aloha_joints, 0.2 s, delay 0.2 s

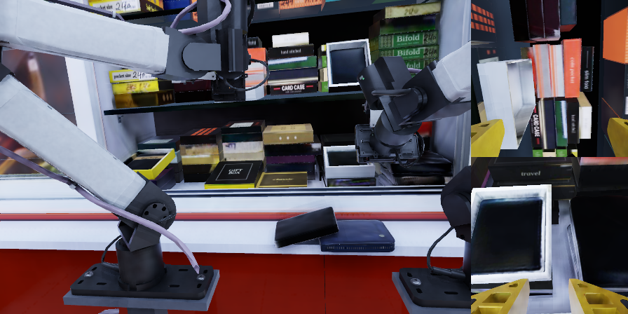R joints 28 51 18 0 27 16, 281 -162 97, 87 -3 -49, -4 -100 -1, 28. L joints -51 49 36 10 -62 -90, 273 127 290, 98 19 -2, 3 -4 100, 75. Camera -409 8 257, 96 17 -21, 15 -99 -8
[-0.886, 0.851, 0.624, 0.175, -1.078, -1.576, 0.80, 0.495, 0.890, 0.318, -0.003, 0.468, 0.287, 0.30]

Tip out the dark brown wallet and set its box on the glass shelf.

[-0.990, 0.781, 0.635, 0.106, -1.174, -1.576, 0.81, 0.495, 0.890, 0.318, -0.003, 0.468, 0.287, 0.30]
